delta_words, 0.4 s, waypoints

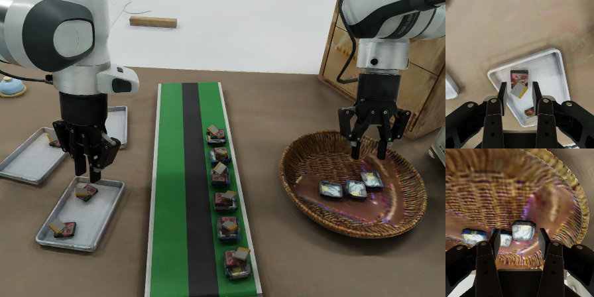R 313 459 520, 0 89 -45, 100 3 6, 52. L -237 465 456, -11 97 -21, 88 0 -48, 34. Camera 516, 2 66 75, 100 -3 0

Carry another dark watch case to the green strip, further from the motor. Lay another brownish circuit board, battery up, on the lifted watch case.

R right 7 down 3 away 1 tipaway 2 tipright 2 close 1 L down 1 tipaway 0 open 1
